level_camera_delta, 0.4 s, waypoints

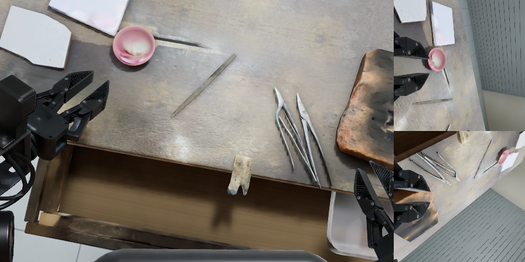R 287 708 77, -18 44 88, 67 -60 43, 20. L -174 703 229, 47 54 70, 83 -1 -55, 28. Camera 821, 0 98 20, 100 0 0

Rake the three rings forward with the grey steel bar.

R462555449516474461499 L575530483501515499500
